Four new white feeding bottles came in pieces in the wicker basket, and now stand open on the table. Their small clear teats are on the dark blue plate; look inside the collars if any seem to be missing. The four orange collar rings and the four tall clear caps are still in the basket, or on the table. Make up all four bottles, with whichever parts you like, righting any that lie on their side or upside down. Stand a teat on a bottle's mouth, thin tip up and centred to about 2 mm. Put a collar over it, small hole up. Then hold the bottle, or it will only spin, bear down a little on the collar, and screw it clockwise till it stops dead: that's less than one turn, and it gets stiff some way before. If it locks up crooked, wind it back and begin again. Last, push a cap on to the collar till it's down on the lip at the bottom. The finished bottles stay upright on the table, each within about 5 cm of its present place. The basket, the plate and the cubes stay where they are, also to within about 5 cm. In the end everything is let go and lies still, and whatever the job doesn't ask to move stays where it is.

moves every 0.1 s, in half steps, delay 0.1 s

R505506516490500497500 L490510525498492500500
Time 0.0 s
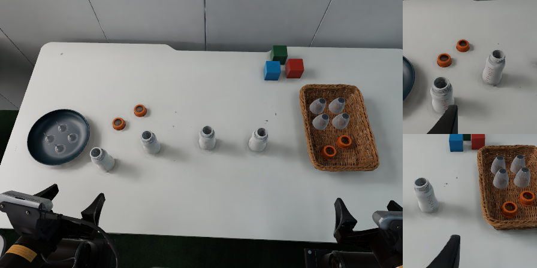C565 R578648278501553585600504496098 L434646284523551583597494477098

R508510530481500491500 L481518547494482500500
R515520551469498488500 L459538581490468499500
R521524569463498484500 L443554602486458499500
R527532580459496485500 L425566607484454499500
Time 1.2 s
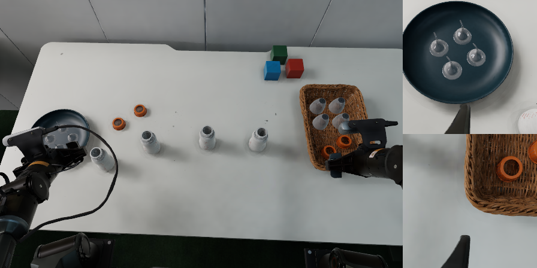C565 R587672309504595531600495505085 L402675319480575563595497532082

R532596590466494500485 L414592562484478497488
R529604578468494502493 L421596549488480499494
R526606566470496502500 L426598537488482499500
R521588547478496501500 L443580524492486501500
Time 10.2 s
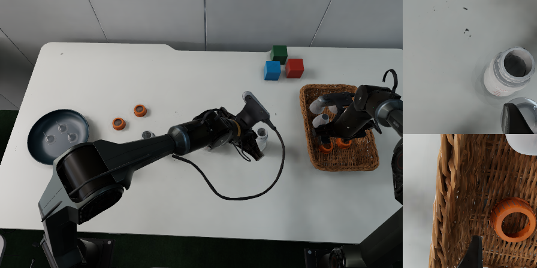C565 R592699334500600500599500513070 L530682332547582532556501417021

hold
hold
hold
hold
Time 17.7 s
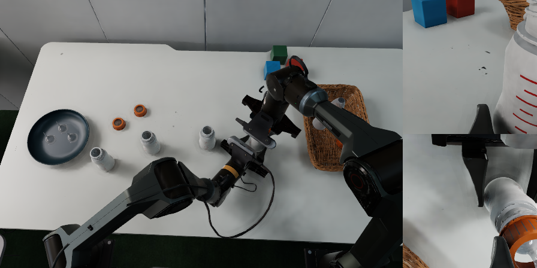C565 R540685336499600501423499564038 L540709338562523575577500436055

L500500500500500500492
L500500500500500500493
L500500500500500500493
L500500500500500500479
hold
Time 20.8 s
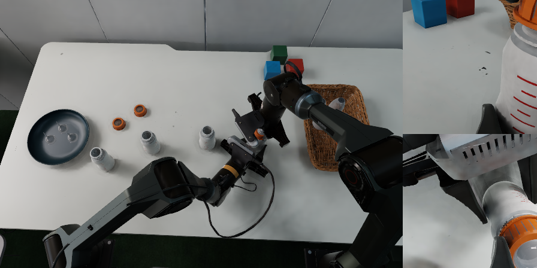C565 R539691337499600502463498593038 L540709338562523574577500436051

R500500498496642506490
R500500498498644506490
R500500498498644506490
R500500498498644506490
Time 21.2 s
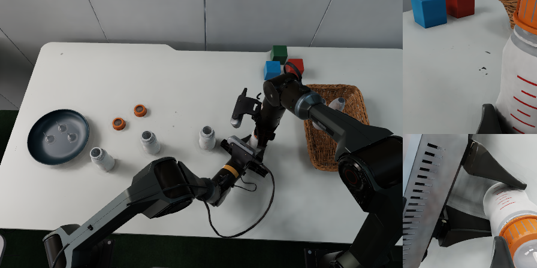C565 R539691337499600502541499591038 L540709338562523574577500436051

R500500498498644506490
R500500498498642506490
R500498498498642506490
R500498498498642506490
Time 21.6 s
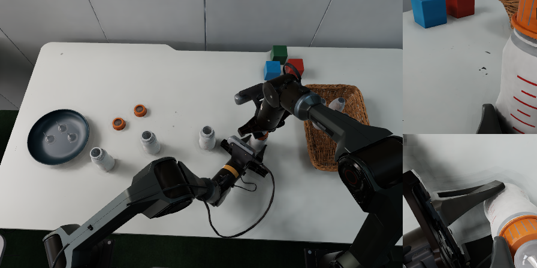C565 R539692337499600502595500533038 L540709338563523574577500436051

R500498496496644504490
R502500498496644504490
R502500498498644504490
R502500500498644504490
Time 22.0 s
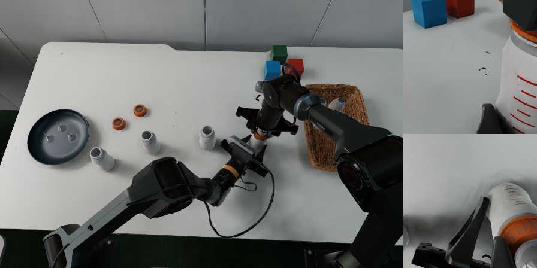C565 R539692337499600502589502455038 L540709338563523574577500436051

R500500500500500500490
R500500500500500500490
R500500500500492500490
hold
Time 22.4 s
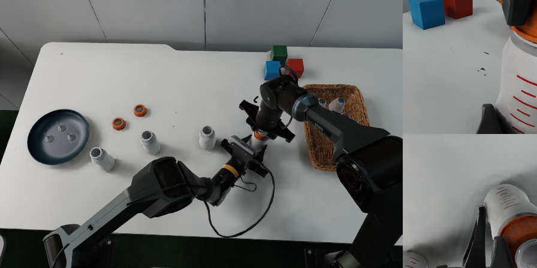C565 R539692337501600503575501434038 L540709338563523574576501435051

R498500498500536504490
R498500498500576506490
R498500500500572506490
R500500500498562506490
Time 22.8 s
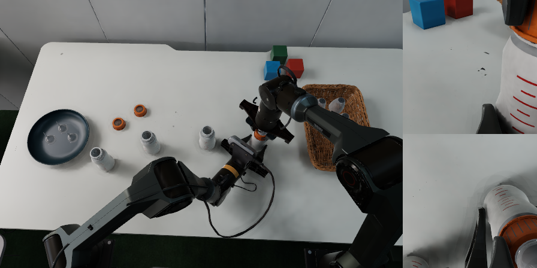C565 R539692337502600504570501428039 L540709338563523574576501435051

R500500500498544506490
R500500500498532506490
R500500500498528506490
R500500500498528506490
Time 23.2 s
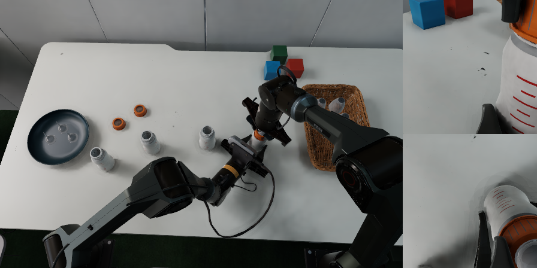C565 R539692337503600504561501421038 L540709338563523574576501435051

R500500500498526506514
R500500500498526506513
R500500498498516504508
R498490502
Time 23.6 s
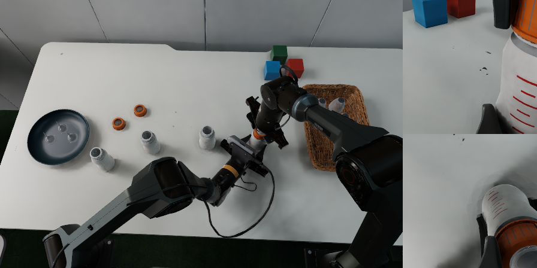C565 R539693337500600502548501412050 L540709338562523575577499436051

R498490502502492498500
R498492502502490498500
R498492504504492500500 L502500498502502502523
R500492504504494500500 L502500500502502502523
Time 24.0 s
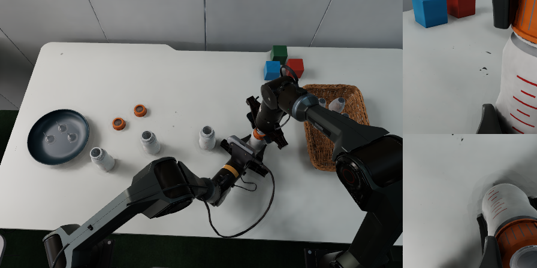C565 R539693337500600501548501412050 L540709338562523575577499436053

R500492504 L502498500500502502517
R500494502
R500496502
hold
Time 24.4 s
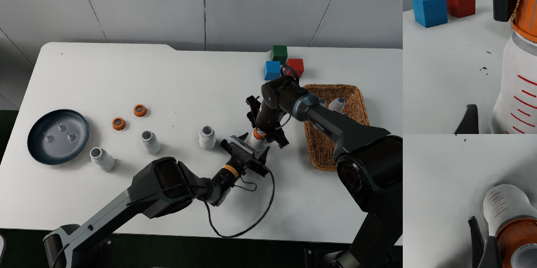C565 R539693337500600502550502413050 L540709338562523575577499436072

hold
R498470500500500500506
R498440498500500500506
R545446511500496498500 L485486479
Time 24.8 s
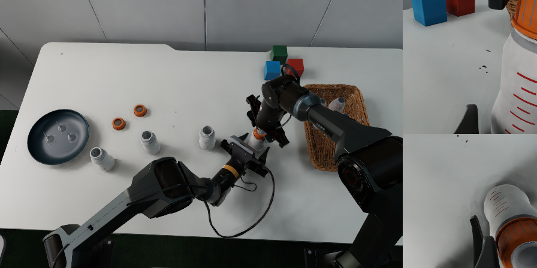C565 R539690338500600503550503413054 L540710338562524574577500436072

R592466524500494496500 L469474458498500502500
R633502535502492494500 L444450442498500504500
R651522542501490492500 L430430437496500504500
R655532542505488492515 L404414450496496504500
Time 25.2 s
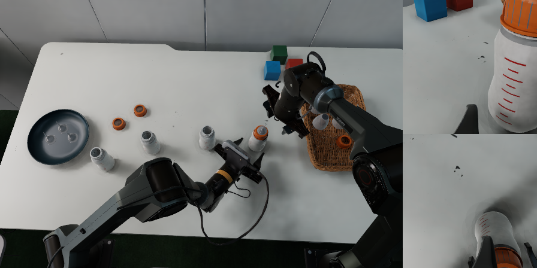C565 R553685342501600504553503415055 L534706331562529573576502434073

R655536544507486491515 L385406464496494504500
R657542540507486491507 L368416475492490505500
R659544534505488490500 L359426483490488507500
R648544528505488490500 L350448498485482509500
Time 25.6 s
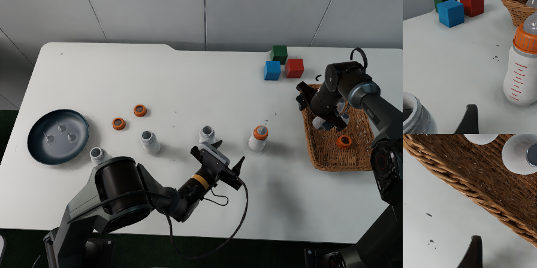C565 R580690349505600508558504419070 L515690324560533573576504435073

R640544527503488490500 L344464508481480509500
R608536525503490492500 L341480519477476510500
R582528521504492494500 L341488525473472512500
R545518513504496496500 L343494522471470512500
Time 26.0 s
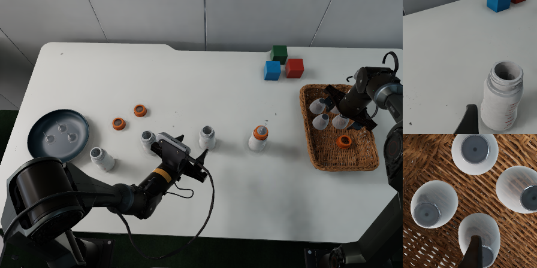C565 R602697351509599510562502422070 L488683326548544576584501446073

R521510511 L343498520469470512500
R509504509 L340504507469468512500
R503504508 L341506495467468512500
R501504508 L342508476467468512500
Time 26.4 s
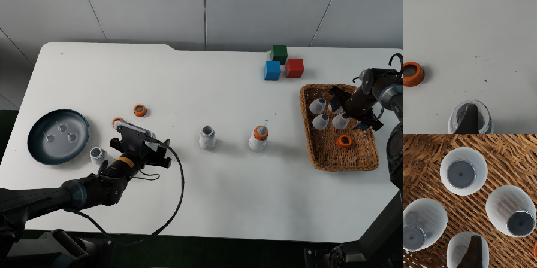C565 R605698352510599511563502423070 L461681330530559575593499464073

R503504508 L343508464465466510500
R502504506 L345506464459464511500
R500502504 L346502470455462511500
L352500510453464509500
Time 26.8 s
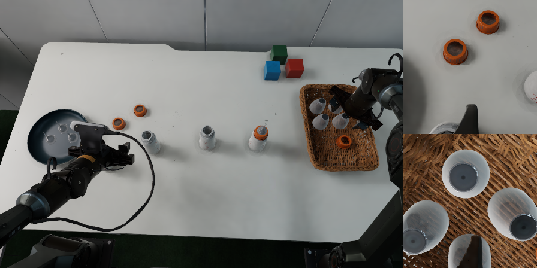C565 R605699353510599511564502423070 L433682325510575565599499486073

L359500545452466507500
L369514579458470501500
L378528594462476499500
L382548592466480496500
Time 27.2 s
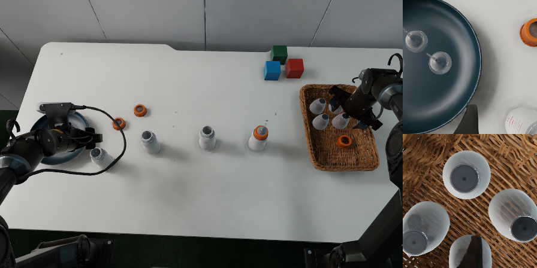C565 R605699353510599511564502423070 L410682333496589545600502504073

L383560586468482496500
L388568568470484494500
L393574553472486494500
L416562534480488493500
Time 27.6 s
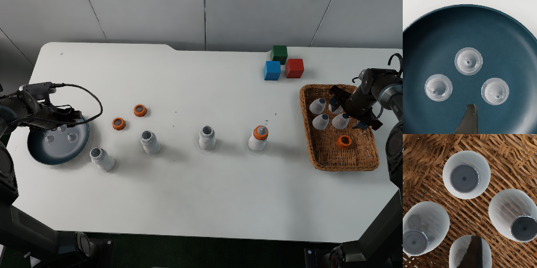C565 R605699353510599511564502423070 L390692347494596528599501515073

L439550520484492495500
L468528508490496497500
L486514505
L496506502
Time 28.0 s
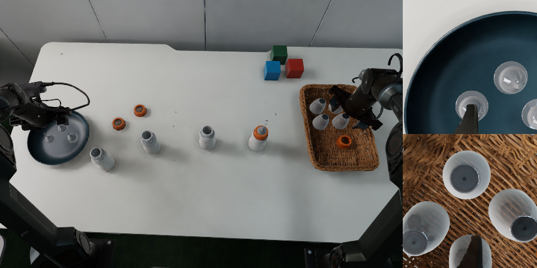C565 R605699353510599511564502423070 L380700350496598519598500520073

L498504504
L500504504
L500504504
hold
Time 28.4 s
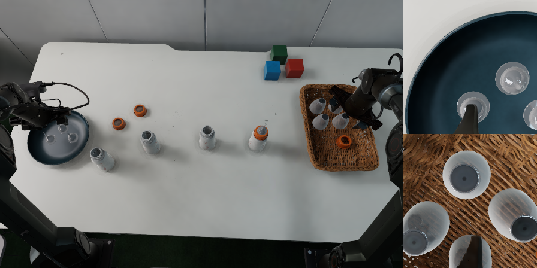C565 R605699353510599511564502423070 L380700350496598519598500520073

hold
hold
hold
hold
R502518506500502500482 L502516506502500500483
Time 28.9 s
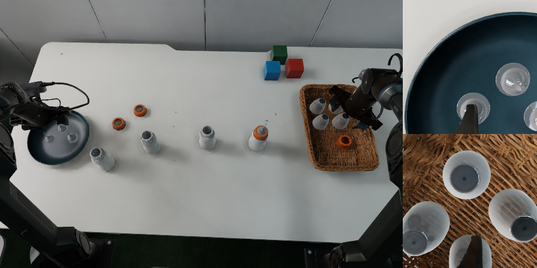C565 R605699353510599511564502423070 L380700350496598518598500520073

R503536512500502498482 L505530514502500500483
R505550516498498496491 L503546518502500500479
R509556513498492494500 L501552522504500500487
R511546511500494494500 L501546522506500500494
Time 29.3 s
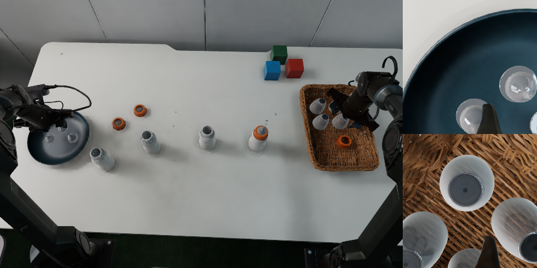C565 R606705354512599510564501423053 L380706351496598517598500520048

R511538507 L501538522506500500500
R506522506 L501520518
R504510502 L503508516
L503500512
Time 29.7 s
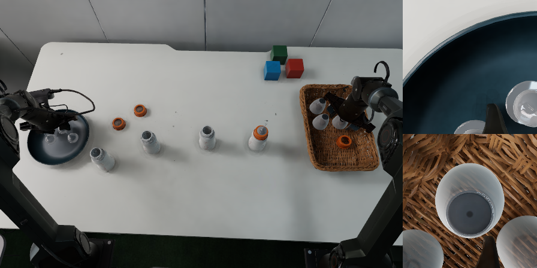C565 R608711356513598511566499425053 L379712352497598517598500520045

L505496512
L505496512
L505498510
L503498508
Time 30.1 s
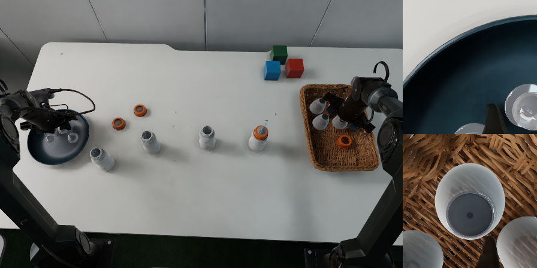C565 R608711356513598511566499425053 L380712353497598518598499520045

L500498506
hold
hold
hold
R500500498500500500478 L500500500500500500471
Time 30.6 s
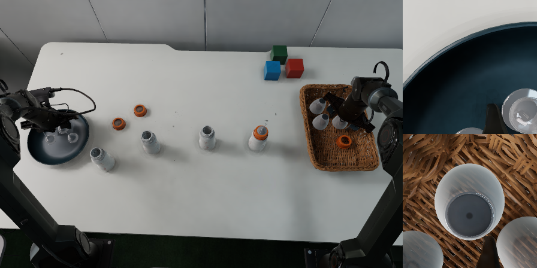C565 R608711356513598511566499425053 L380712353497598519598499520045

R500500498500500500478 L500500500500500500471
R500500498500500500488 L500500500500500500485
R498500498500500500488 L500500500500500500495
R498500498500500500488 L500500500500500500495
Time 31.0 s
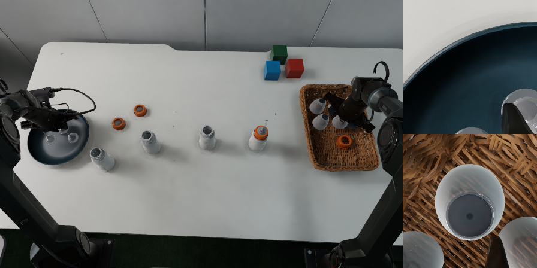C565 R608711356514598511566500425044 L380712353497598519598499520022

L500500500500500500495
L500500500500500500505
hold
R500472498500506502490 L502474500
R500444500500512504490 L502448498
R482412499500504504490 L529418482500502500500
